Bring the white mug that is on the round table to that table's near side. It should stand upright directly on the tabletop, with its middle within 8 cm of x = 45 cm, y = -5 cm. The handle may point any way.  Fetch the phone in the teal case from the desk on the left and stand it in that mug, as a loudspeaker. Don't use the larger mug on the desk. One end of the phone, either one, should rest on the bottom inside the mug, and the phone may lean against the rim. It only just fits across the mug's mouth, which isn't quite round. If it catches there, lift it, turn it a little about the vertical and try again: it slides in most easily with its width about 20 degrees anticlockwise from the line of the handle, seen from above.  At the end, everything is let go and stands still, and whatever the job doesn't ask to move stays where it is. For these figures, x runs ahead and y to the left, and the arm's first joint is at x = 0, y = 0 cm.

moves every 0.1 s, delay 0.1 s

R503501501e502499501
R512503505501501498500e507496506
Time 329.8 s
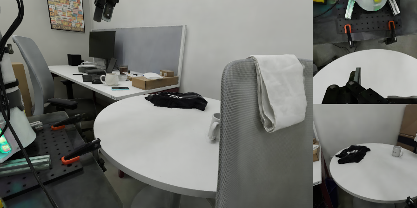C520 R460488374474596491447493584088e376407318

R526506512501502496500e515492512
R543510518502504493500e525487521
R559514524502505492500e537483530
R575518528502507490500e549480539
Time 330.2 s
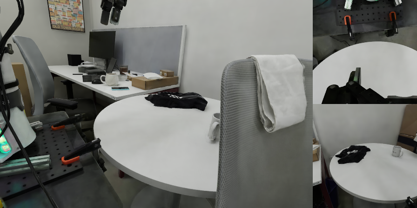C520 R466490377479598494447494585088e379405320

R589522532501508489500e560480547
R600528534501509488500e570482552
R607535535501509487500e578487556
R612542535502509486500e584494558
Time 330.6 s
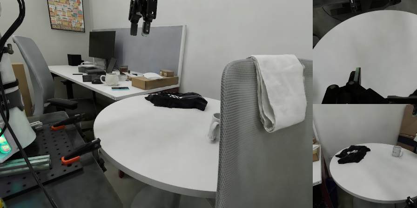C520 R489497387493600501452496588088e392401330

R614548533502508486500e588502557
R612553532502508485500e589510555
R608556530503507485500e589518551
R602559527503507486500e586526547
